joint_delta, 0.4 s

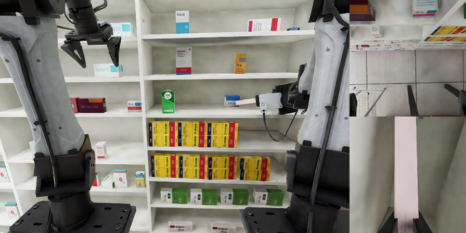R joints -27 99 39 50 -32 -105, 441 -339 55, 99 8 -14, 13 18 98, 14. L joints 14 78 98 -85 7 12, 274 258 194, 44 -1 -90, 0 -100 1, 98. Camera -254 4 173, 96 6 -26, 6 -100 -2

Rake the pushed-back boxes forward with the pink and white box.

R481534542488573511496 L500500500500500500501
